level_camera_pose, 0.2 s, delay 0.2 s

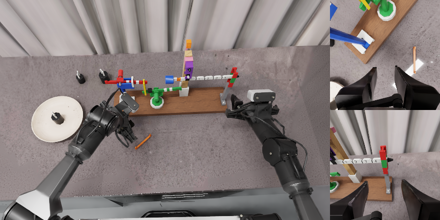R 247 647 372, -16 39 91, 99 9 13, 56. L -143 731 323, 6 92 39, 66 26 -71, 30. Camera 852, 0 89 45, 100 0 0
R562662343484539591599509513056 L464683331506592539566526429030

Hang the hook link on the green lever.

R565661342486546588599512509056 L464688327510595529568515429030
